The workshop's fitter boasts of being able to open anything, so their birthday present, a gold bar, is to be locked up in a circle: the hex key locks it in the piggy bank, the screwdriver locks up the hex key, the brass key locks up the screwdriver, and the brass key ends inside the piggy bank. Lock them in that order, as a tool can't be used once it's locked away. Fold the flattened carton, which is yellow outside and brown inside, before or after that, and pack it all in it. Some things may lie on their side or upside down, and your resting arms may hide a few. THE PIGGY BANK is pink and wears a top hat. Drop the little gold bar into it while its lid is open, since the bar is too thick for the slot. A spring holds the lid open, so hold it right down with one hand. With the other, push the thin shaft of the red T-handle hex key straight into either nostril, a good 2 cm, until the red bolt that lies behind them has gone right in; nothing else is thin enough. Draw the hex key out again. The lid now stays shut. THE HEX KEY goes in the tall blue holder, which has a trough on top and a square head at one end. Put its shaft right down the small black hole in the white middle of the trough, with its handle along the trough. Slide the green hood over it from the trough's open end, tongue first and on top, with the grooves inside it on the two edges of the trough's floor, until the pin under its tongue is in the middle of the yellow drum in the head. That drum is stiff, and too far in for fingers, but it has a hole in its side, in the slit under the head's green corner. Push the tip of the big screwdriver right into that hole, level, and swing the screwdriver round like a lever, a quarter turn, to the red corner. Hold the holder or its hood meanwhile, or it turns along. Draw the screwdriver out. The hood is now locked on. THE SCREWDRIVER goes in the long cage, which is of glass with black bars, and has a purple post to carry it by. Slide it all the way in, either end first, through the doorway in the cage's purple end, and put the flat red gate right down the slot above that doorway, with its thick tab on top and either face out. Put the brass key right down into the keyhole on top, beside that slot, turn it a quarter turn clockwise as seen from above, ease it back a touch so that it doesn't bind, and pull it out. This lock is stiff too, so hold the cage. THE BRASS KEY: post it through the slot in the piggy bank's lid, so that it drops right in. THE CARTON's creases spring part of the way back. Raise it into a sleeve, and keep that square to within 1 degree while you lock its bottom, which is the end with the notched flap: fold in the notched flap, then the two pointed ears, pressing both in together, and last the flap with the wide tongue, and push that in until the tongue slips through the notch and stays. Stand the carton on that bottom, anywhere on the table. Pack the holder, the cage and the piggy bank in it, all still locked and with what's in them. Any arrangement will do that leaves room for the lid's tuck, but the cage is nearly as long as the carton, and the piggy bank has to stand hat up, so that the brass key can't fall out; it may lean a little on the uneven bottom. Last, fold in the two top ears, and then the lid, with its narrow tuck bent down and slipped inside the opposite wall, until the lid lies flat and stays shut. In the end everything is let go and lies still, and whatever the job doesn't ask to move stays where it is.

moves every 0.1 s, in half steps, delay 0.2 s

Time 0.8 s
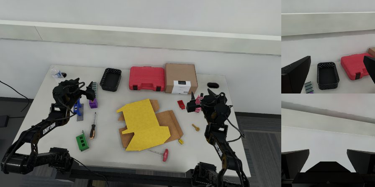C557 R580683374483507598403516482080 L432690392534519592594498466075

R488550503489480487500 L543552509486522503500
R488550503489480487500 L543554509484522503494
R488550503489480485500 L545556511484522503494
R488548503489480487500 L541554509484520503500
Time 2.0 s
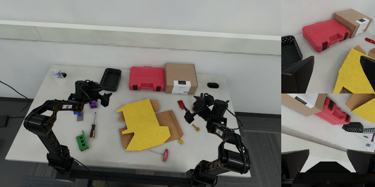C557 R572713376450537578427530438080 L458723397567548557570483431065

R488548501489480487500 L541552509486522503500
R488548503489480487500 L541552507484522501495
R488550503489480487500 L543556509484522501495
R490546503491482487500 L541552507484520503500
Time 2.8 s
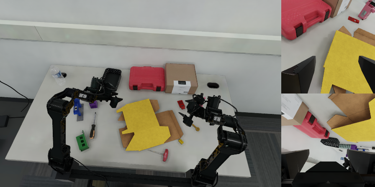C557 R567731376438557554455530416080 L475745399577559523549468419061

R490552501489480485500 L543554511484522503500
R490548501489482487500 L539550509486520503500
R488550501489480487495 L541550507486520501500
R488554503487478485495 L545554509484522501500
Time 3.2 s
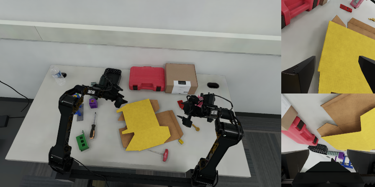C557 R565739376437565543468528410080 L482754400578562507538461416061

R492546501489480487500 L535546507486518503500
R490550503489478485500 L529536506488516501500
R486562503487474483500 L526536504488516501500
R482570501484470479500 L516522503492510501500
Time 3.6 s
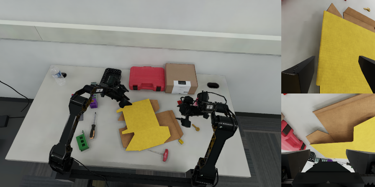C557 R562751377439575526486522403076 L490764402577562489527452416061

R484570501484470479500 L508506499
R488568503484472481500
R488558501487476485500
R490546499489482487500
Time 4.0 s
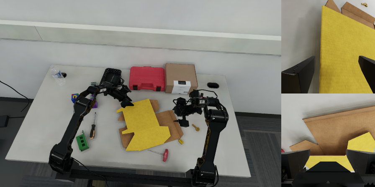C557 R559763377445583507507513401076 L491766402577562485524451416061

R494536500491486489500
R496530502493488491500
R494526500493488492500
R496522498494490494500
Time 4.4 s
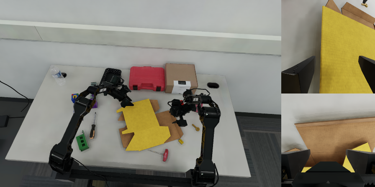C557 R558770377451587496519506402076 L491766402577562485524451416061

R498518498496492496500
R500514498498496496500
R498510500498496496500
R498512498496496496500
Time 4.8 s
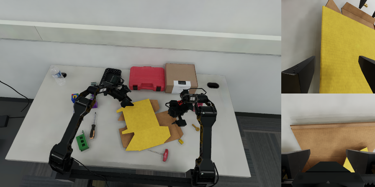C557 R557774377454589491525503403076 L491766402577562485524451416061

R498514502498494496500
R500516500498494496500
R500510498
R500506496
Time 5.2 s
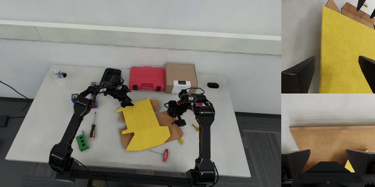C557 R556776377457590489528501404076 L491766402577562485524451417061

hold
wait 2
R500506500 L504504500
R498514500 L508510499
R498520504 L516512501
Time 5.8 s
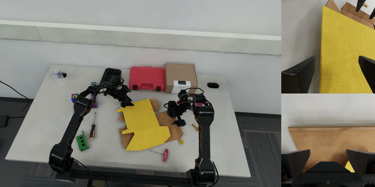C557 R556777377457590488528500404076 L491766402577562485524450417061

R498524504 L522514500
R498520504 L526514498
R500516504 L522514498502498500500
R502510502 L514510501
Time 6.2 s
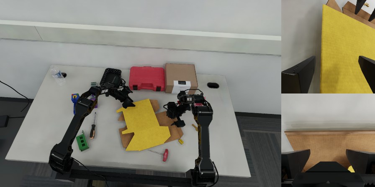C557 R556781377457590487529500404076 L496770401577562485524450417061

R502508502 L512510501
R500506502 L512508501
R500506502 L508506501
R498506502 L508504501
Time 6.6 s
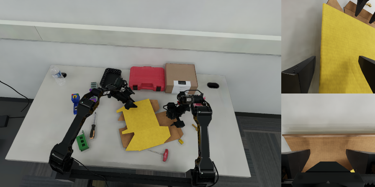C557 R556783377457590487529500404076 L498772401577562486525451417061

R498506502 L506502502
R502508500
R502508500
R500508500
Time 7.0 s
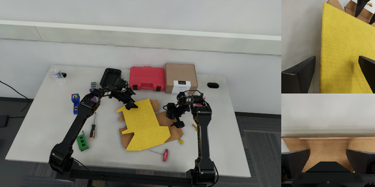C557 R556784377457590487529500404076 L499773401577562486525451416061

R498510500
R500508500
R500508498
R502508496
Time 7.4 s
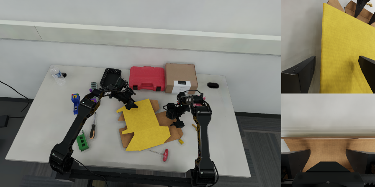C557 R556784378456589488529501404075 L499772401577562487525451416061

R502508498
R502508498
R502506498
R500506498
R500506498
R502508496
R502506496
R502506498
R502508496
R502506498
R502506498
R502506498
R500508498
R502508498 L503498492
R502508498 L503494488
R502508496 L506488479
R502506498 L506482475
R500508496 L508476473
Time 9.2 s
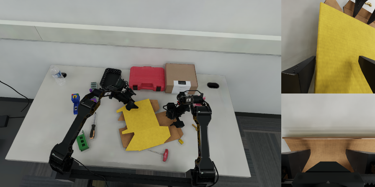C557 R556784378456589488529501404075 L499771399577563487526451416060

R500506496 L510474471
R502506498 L510472469
R502508494 L511476465
R502506498 L513476465
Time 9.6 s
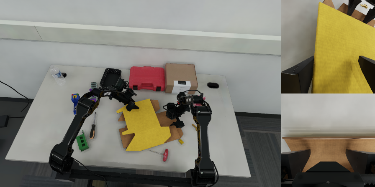C557 R556784378456589488529501404075 L501765394577563487526452416060

R502506496 L511480465
R502508496 L511480463
R502508496 L511484461
R502506496 L513488461
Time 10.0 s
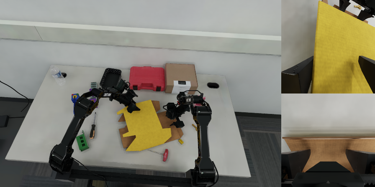C557 R556784378456589488529501404075 L503760388577563487526452416060

R502508496 L511488463
R502508496 L509490465
R502506496 L509496467
R502506498 L506498477
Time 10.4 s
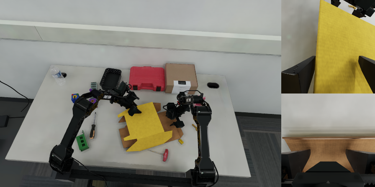C557 R556784378456589488529501404075 L505758382577563487526452416060

R500508498 L507500481
R500508494 L505502482
R502508498 L505502484
R502508496 L503504488
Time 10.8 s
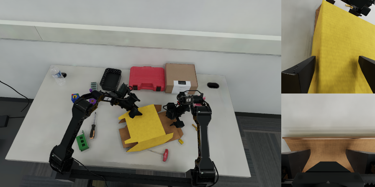C557 R556784378456589488529501404075 L506757379577563488526452416060

R502506498 L503506490
R502508496 L502508494
R502508496 L502510496
R502508496 L500510496
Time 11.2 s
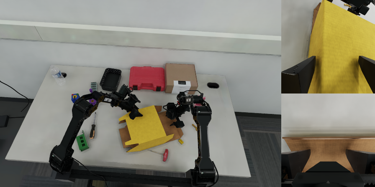C557 R556784378456589488529501404075 L506758378577563488526452416061

R502508496 L500512496
R502506498 L500514496
R502508494 L500512496
R502506498 L500510494
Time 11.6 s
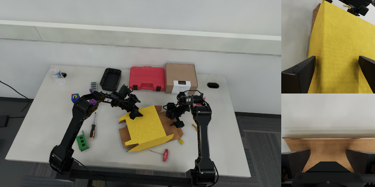C557 R556784378456589488529501404075 L507758378578562487525452416061

R502506496 L500510494
R502508496 L498514494
R502508496 L498510494
R502508496 L500510496
R502506496 L498510494
R502508496 L500510494
R502508496 L498510494
R502506498 L498510494
R502506496 L498512494
R502506498 L500510494
R502508494 L498510494
R502508496 L499510492
R502508496 L500510494
R500508496 L498510494
R502506498 L500510494
R502508496 L499510492
R502506498 L500508494
R502506498 L497512492
R502508496 L499510492
R502508496 L498512494
R502494496 L498510494
R502482496 L500510494
R496460494 L498510494
R488442497498498498500 L498510494
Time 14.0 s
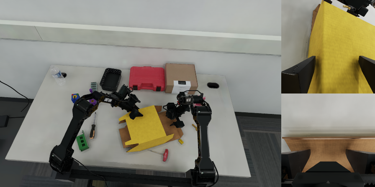C557 R556783377458590488529501404075 L507758378578561487524452416061

R476424498500498494500 L498510494
R463416493499500492500 L498510494
R453408488501500488500 L500510494
R446404482501500488500 L499510492
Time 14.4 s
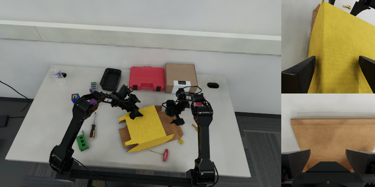C557 R551769377461591487530499405075 L507758378578561487524452416061

R442416472501498486496 L499510492
R437426467503500486500 L498510494
R439456463505500486500 L498510494
R441478461507500487500 L498510494
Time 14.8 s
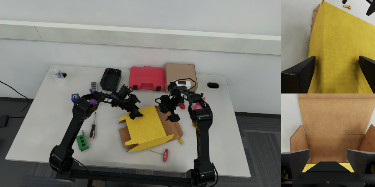C557 R538751371471595488531497405072 L507758378578561487524452416061

R451490468507502489500 L500508494
R460502473505502492500 L498512494
R468508478506502494500 L498510494
R472510480504500494500 L500510494
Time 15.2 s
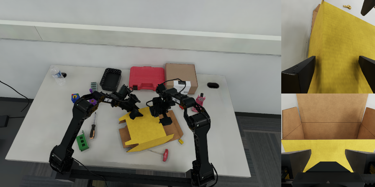C557 R529749365478597492530499405072 L507758378578561487524452416061

R483506489 L500510494
R492510495 L500510494
R496514496 L497512492
R498512498 L498510494
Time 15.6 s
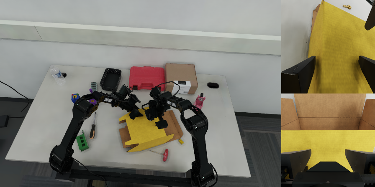C557 R526751363481598493530500405072 L507758378578561487524452416061

R498508500 L498510494
R498506500 L498510494
R500510502 L498510494
R500510500 L498510494
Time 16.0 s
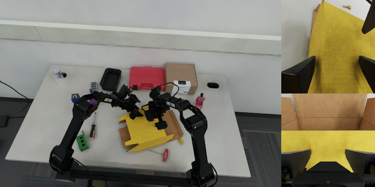C557 R526753362481598493531500405072 L507758378578561487524452416061

R500510500 L498510494
R500508500 L497512492
R502512500 L499510492
R504514498 L497510492
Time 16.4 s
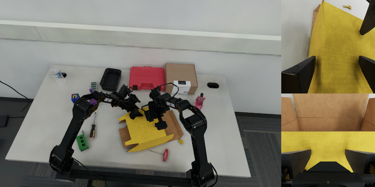C557 R526754363480598494530501405071 L507758378578561488525452416061

R502512498 L497510492
R502514494 L499512490
R504512496 L499512490
R504510494 L499510492
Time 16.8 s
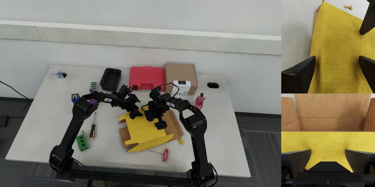C557 R526754364480598495530502405071 L507758379578562488525453416061

R504510494 L499512490
R504510494 L497512492
R504512496 L500508494
R502510494 L499510492
R502510496 L499510490
R502512494 L497512490
R504510494 L499510490
R504512494 L499510492
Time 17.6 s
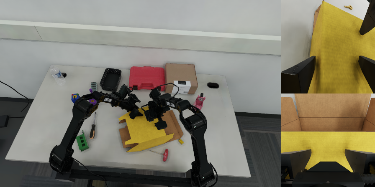C557 R526754364479598495530502405071 L507758379578562489525453416061

R504512494 L499510492
R504512494 L499510490
R502510494 L499510492
R502510494 L497502492
R504512494 L499492490
R504510496 L491482491
R504510494 L486470495
R500500500500500500500 L500500500500500500500
L500500500
R502504496 L500496496
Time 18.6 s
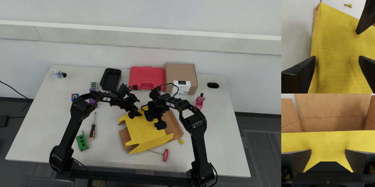C557 R525754363479598495531502405071 L505755378576563488526452416061

R502504500 L496494496
hold
R502504498
hold
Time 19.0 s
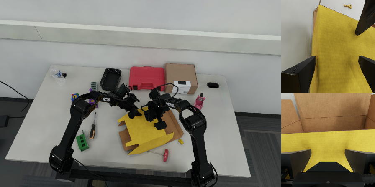C557 R525754363479598494531501405071 L505755378577563488527452416061

hold
R502506498
R502506498
R500506498
R500508498
R502510496
R502510496
R503510492
R505510490
R507512487
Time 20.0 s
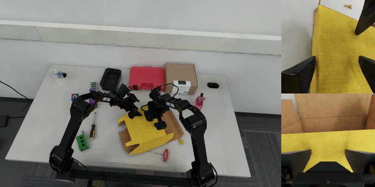C557 R525754363478597495531502405071 L505755378576563488527452416061

R507510485
R507508485
R507510483
R507510483
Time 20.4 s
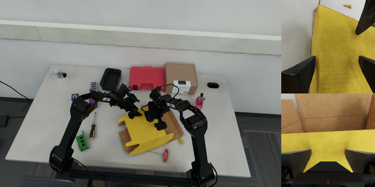C557 R525754363477597496530504405070 L505755377577563488526452416061

R509510481
R507510481
R507508481
R509510481
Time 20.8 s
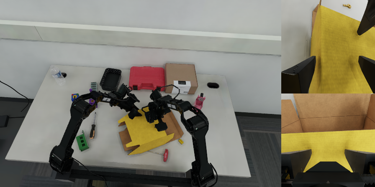C557 R526754361477597497530504405070 L505755377577563488526452416061

R509512483
R507512485
R505510488
R505510490
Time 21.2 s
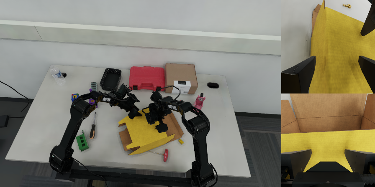C557 R526753359478597496530503405070 L505755377577563488526452416061

R505512490
R505512490
R503512492
R505512490
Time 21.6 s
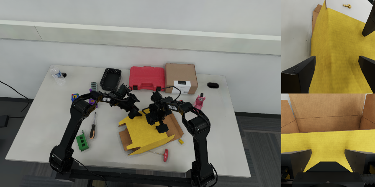C557 R527753359478597496530503405070 L505755377577563488526452416061

R504510494
R503512492
R503512492
R504510494
R503512492
R503510492
R503510492
R503512492
R503512492
R503512492
R503512492
R503512492
R504510494
R503512492
R503512492
R503512492
R504510494
R503510492
R505512492
R503512492
R504510494
R504512494
R503512492
R503512492 L492486501
R504510494 L484476497
R504510494 L472466480502500504500
R504512494 L467462462506500506500
R504510494 L464472445511500507493
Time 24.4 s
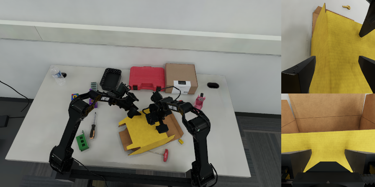C557 R527753358478597496530503405070 L502751376576564489527453416061

R504512494 L463484439513500507493
R504510494 L467490438511500507500
R505512490 L469492438511500507495
R504510494 L465496437513500507500
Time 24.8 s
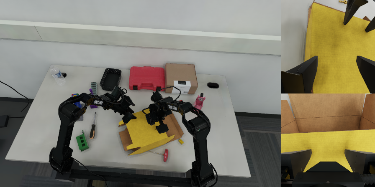C557 R527753358478597496530503405070 L495746365573568493528461412054

R503512492 L461500435513500507500
R504512494 L467508438517500507500
R503512492 L478510448517498507500
R503512492 L485512457515498507500
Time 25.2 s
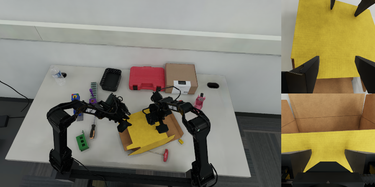C557 R527753358478597496530503405070 L488745353570572500530471409050

R503512492 L494516470516496505500
R504510494 L504518480516498505500
R503512492 L509516485514498505500
R504512494 L507512487512498503500
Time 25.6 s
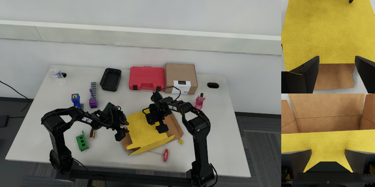C557 R527753358478597496530503405070 L487748346566574511532486406050

R506512494 L503510490508498501500
R504510494 L505508492506498502500
R504510494 L505510492506498502500
R504510494 L506508494508498501500
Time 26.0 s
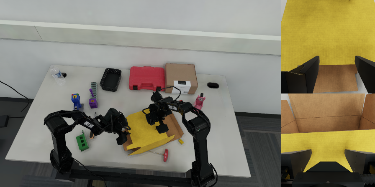C557 R527753358478597496530503405070 L488750345566574516533491406050

R504512494 L506508494508498501500
R504512494 L505510492506498502500
R503512492 L504506496
R504510494
